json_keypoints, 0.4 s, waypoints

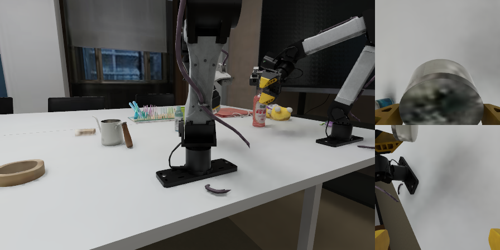R 183 -80 178, -9 82 -57, 44 -48 -76, 78. L 209 147 151, 32 -57 -76, -90 7 -43, 59. Camera -404 538 219, 88 -43 -21, -44 -90 0
{"right": {"points": [193.4, -178.2, 246.2, 161.5, -56.6, 214.9, 204.2, -103.8, 140.7]}, "left": {"points": [170.8, 215.7, 241.3, 173.5, 149.7, 133.5, 244.7, 144.2, 167.7]}}

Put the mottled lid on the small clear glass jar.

{"right": {"points": [197.0, -177.5, 249.6, 163.4, -56.3, 217.9, 210.2, -102.5, 144.6]}, "left": {"points": [188.5, 227.1, 229.5, 194.0, 183.4, 112.7, 256.3, 174.0, 139.2]}}
